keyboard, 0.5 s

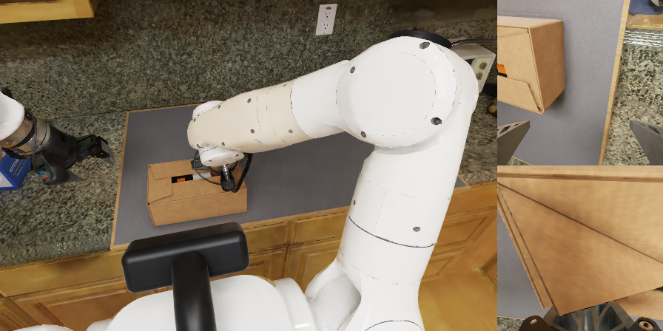R -66 573 602, -4 82 57, -97 10 -21, 0. L -346 505 511, 25 89 37, -91 34 -21, 84. Camera 735, 0 69 72, 100 0 0

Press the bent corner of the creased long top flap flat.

R> d6 r66 s30
